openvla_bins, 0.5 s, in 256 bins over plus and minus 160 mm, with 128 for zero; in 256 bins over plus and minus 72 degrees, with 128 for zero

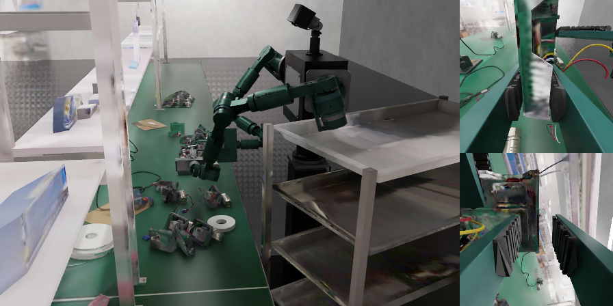R -134 -32 2005, -100 3 -7, -2 -99 -11, 30. L -163 31 1977, -12 -12 99, 99 -3 12, 22. Camera 891, 0 -94 -34

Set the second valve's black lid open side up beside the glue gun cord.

119 129 127 128 128 128 0 127 127 128 128 127 129 0
